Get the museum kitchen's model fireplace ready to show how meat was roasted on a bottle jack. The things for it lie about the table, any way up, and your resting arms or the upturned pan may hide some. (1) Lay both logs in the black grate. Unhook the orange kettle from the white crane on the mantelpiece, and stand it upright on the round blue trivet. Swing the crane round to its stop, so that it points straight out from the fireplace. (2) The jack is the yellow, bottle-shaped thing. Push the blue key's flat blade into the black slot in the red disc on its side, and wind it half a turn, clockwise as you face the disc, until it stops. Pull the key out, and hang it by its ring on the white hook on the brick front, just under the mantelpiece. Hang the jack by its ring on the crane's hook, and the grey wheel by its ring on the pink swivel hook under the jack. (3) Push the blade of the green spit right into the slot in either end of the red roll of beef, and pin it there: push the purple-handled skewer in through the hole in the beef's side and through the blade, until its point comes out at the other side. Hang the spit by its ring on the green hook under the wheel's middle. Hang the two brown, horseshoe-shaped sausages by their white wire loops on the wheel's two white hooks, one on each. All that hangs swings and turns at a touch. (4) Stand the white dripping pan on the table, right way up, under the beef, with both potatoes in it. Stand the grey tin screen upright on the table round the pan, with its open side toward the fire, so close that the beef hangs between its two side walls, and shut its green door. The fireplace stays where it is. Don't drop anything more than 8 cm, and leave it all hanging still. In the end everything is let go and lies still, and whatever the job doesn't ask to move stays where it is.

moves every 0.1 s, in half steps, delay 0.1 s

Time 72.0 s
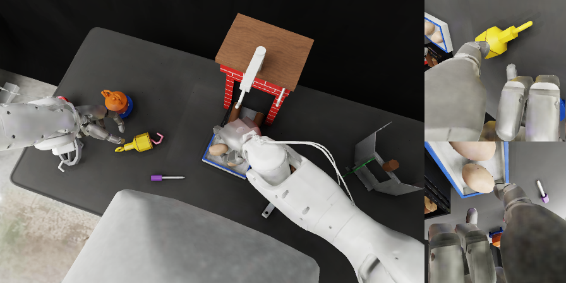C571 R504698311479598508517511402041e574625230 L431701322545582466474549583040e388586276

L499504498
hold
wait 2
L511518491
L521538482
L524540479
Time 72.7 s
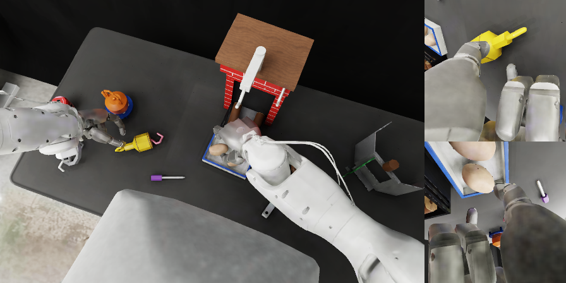C571 R504698311479598508517511402041e574625230 L432705320544583467473548584040e390588277

L521534482
L513522490500500500482
L508514494500500500482
L504506498500500500471
L502500499500500500478
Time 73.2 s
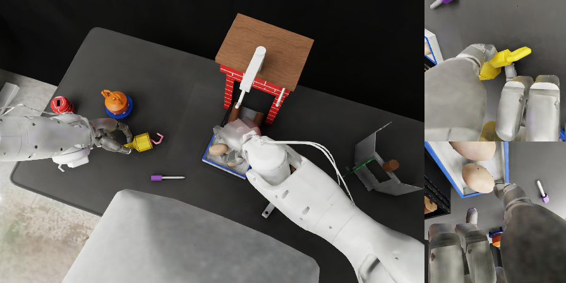C571 R504698311479598508517511402041e574625230 L435711317544583466473548584023e394592279

L500500500500500500487
L501500502500500500487
L501500502500500500487
L500480500
L500458500
L499456503
L499462503
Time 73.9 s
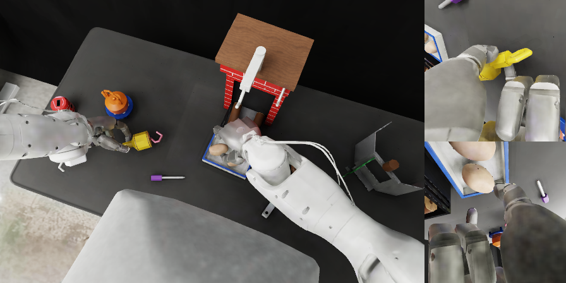C571 R504698311479598508517511402041e574625230 L436706317544583466473548584016e392589278

L499480503
L499494503
hold
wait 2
L509494476502504504490
L521488452503508507490
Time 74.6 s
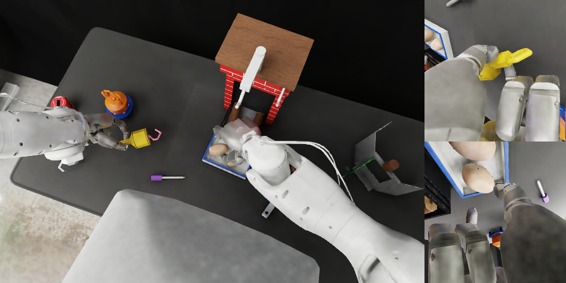C571 R504698311479598508517511402041e574625230 L436703317544583466473548584016e390586277

L539490424503508507490
L555494400505510507490
L560498391504508505490
L563500388503504501490
L560504387501502497490
